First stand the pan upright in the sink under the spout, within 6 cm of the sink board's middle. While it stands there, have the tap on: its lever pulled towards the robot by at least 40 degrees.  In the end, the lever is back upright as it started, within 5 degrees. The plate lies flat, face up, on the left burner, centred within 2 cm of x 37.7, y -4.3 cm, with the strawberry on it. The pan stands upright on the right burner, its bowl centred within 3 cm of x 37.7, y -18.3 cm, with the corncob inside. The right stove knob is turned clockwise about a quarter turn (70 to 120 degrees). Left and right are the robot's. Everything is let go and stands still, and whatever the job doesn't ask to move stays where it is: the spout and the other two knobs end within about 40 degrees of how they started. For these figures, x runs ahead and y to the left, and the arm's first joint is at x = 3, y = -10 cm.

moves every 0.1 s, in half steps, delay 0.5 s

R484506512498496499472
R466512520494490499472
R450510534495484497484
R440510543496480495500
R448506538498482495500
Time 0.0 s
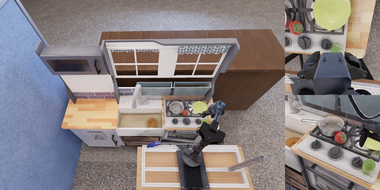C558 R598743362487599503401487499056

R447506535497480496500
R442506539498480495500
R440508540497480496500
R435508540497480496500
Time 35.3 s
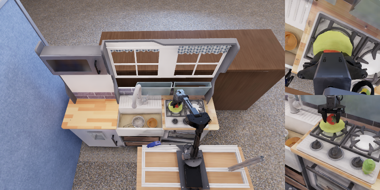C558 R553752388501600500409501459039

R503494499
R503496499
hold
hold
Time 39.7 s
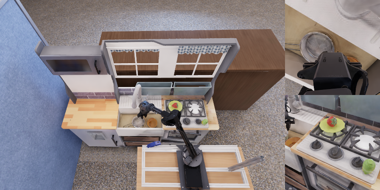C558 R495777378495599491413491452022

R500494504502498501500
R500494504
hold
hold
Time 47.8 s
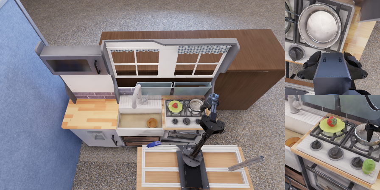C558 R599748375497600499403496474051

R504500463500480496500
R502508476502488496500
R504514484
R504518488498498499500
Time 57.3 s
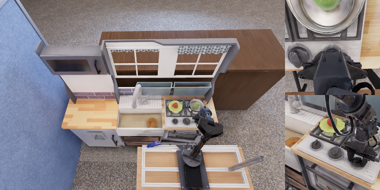C558 R589763362501600501401501514035

R504508493497518501518
R501500498500502500516
R499494506503496499500
R499494506
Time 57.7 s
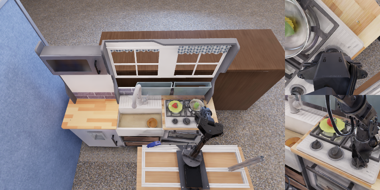C558 R589763363501600501443500582035

hold
hold
hold
R503482499500502500500
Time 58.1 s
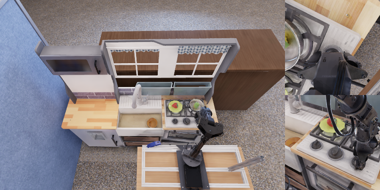C558 R589763362500600500459500591051

R508464498500506500500
R517440498
R526420503503498499500
R543418501
R552424496
R549442494504504497500
R537458495
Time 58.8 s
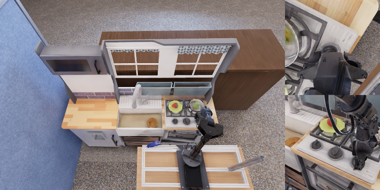C558 R589760361499600497459502591051

R517480498
R503492504
hold
hold
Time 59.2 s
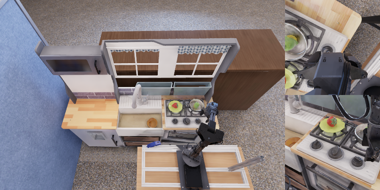C558 R596746361499600498457501590051

hold
hold
hold
hold
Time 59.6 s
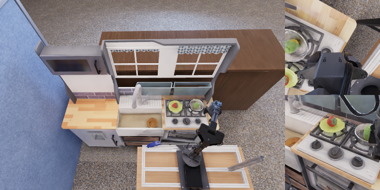C558 R599743361500600499458501591051

hold
hold
hold
hold
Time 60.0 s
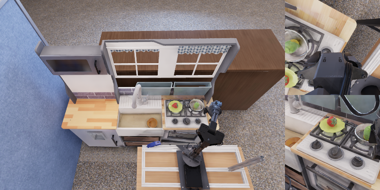C558 R599743361500600499458501591051

hold
hold
hold
hold
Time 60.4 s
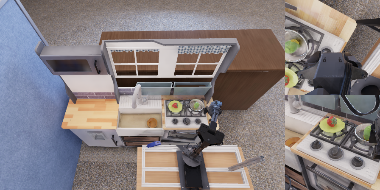C558 R599742361500600499458501591051

done
